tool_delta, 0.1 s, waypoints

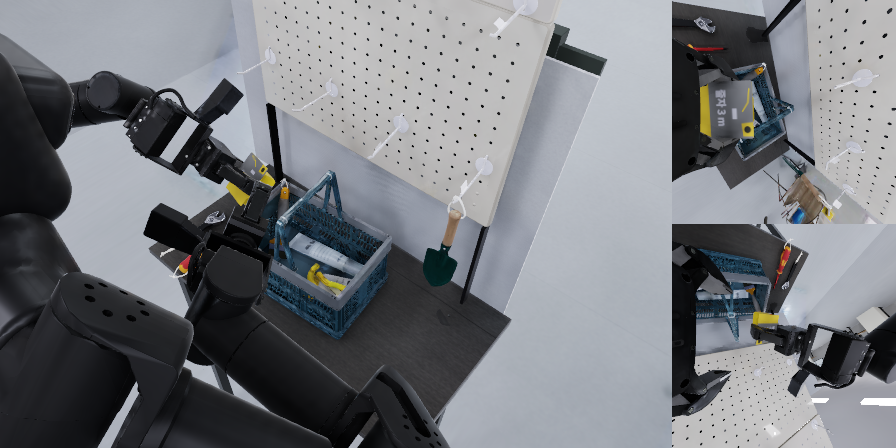R -141 649 606, 2 35 94, 45 -84 31, 106. L -158 707 731, 64 75 17, 48 -22 -85, 76. Camera 1013, 0 75 66, 100 0 0

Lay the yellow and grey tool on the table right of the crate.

R500501500500501499501 L505521497492517509458
